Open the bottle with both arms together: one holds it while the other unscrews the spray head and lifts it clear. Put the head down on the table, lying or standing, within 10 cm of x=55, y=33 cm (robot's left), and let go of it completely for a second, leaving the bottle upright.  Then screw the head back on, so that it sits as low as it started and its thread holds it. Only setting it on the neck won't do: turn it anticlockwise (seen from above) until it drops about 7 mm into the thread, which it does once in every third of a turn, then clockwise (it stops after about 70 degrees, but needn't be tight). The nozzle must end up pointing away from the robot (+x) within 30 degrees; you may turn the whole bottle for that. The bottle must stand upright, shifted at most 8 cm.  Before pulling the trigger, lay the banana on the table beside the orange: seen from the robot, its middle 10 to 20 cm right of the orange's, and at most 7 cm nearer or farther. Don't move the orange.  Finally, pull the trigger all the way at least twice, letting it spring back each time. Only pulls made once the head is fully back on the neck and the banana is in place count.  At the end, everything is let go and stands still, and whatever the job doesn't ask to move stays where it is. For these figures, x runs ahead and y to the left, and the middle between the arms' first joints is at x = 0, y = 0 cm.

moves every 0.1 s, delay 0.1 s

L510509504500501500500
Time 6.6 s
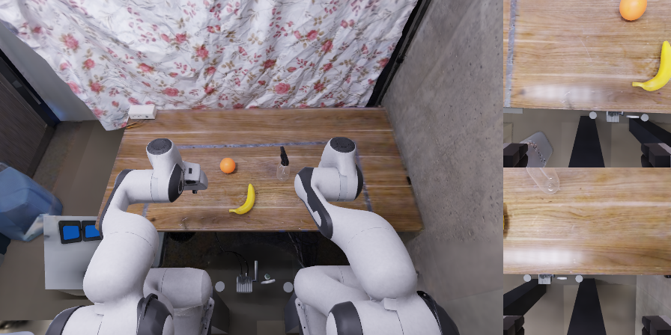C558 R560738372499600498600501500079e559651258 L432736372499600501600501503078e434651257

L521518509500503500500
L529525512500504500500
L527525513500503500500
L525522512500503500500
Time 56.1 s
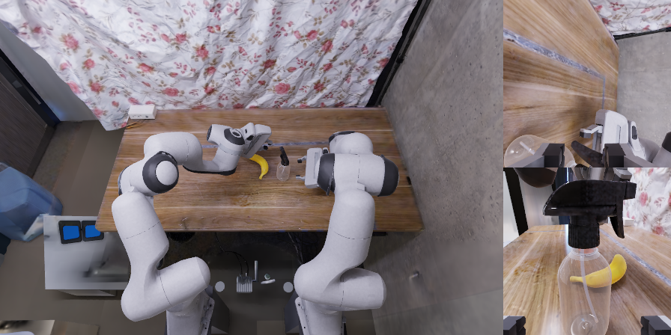C558 R546791431409538515516501599077e569676355 L514770449586550513549413507027e419685358

done
